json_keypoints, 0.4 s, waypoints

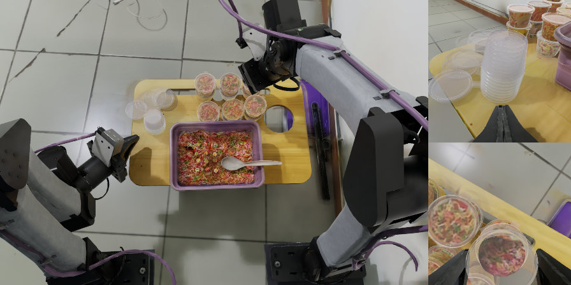R 420 -124 99, 32 18 -93, 47 -88 -1, 54. L 290 171 41, 70 -66 -28, -67 -74 4, 0. Camera 60 1 727, 30 -3 -95, -4 -100 2
{"right": {"points": [381.2, -146.1, 210.0, 402.7, -91.8, 98.9, 437.7, -156.6, 98.4]}, "left": {"points": [205.7, 250.2, 74.8, 283.1, 164.1, 41.8, 296.5, 178.8, 40.9]}}

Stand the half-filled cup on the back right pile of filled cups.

{"right": {"points": [379.3, -146.8, 218.2, 399.2, -85.2, 107.9, 441.3, -163.2, 107.6]}, "left": {"points": [205.7, 250.2, 74.8, 263.3, 142.4, 43.1, 316.3, 200.5, 39.6]}}
